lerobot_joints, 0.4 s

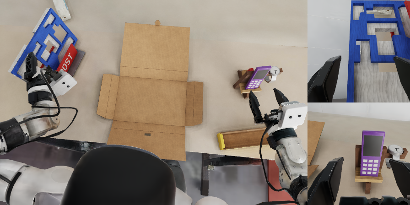R joints -71 -98 122 -5 98 -52 12, 326 -273 137, 92 32 -23, 34 -94 4, 60. L joints -45 98 -73 -33 -47 39 60, 302 344 134, 89 43 -14, -5 -21 -98, 65. Camera 83 -21 684, 29 6 -96, 19 -98 0
{"right_j1.pos": -71.2, "right_j2.pos": -98.1, "right_j3.pos": 121.8, "right_j4.pos": -4.5, "right_j5.pos": 98.3, "right_j6.pos": -52.2, "right_j7.pos": 11.8, "right_grip.pos": 75, "left_j1.pos": -44.9, "left_j2.pos": 98.0, "left_j3.pos": -73.4, "left_j4.pos": -32.6, "left_j5.pos": -46.5, "left_j6.pos": 39.5, "left_j7.pos": 60.4, "left_grip.pos": 81}

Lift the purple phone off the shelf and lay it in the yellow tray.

{"right_j1.pos": -74.2, "right_j2.pos": -98.3, "right_j3.pos": 119.8, "right_j4.pos": -2.9, "right_j5.pos": 103.3, "right_j6.pos": -45.7, "right_j7.pos": 13.8, "right_grip.pos": 77, "left_j1.pos": -44.9, "left_j2.pos": 98.0, "left_j3.pos": -73.4, "left_j4.pos": -32.5, "left_j5.pos": -46.5, "left_j6.pos": 39.4, "left_j7.pos": 60.4, "left_grip.pos": 81}
